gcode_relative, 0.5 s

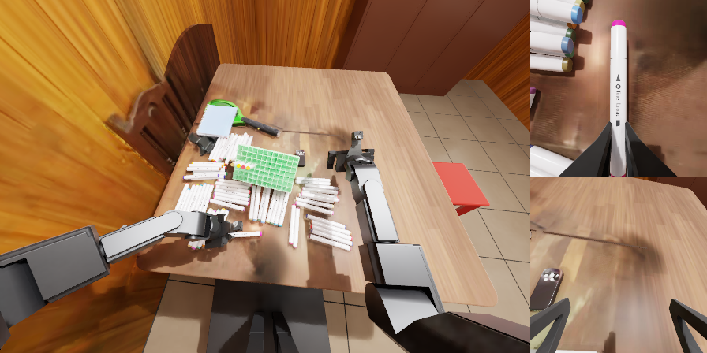R 612 -277 144, 85 -11 -51, -4 -99 15, 99. L 337 141 22, 3 -46 -89, -100 -5 0, 12. Base. Camera 220 23 646, 50 0 -87, 0 -100 0

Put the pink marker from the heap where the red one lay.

T2 G91 G1 X0.3 Y0.2 Z-1.8 A0.0 B0.1 C0.1 S35.8
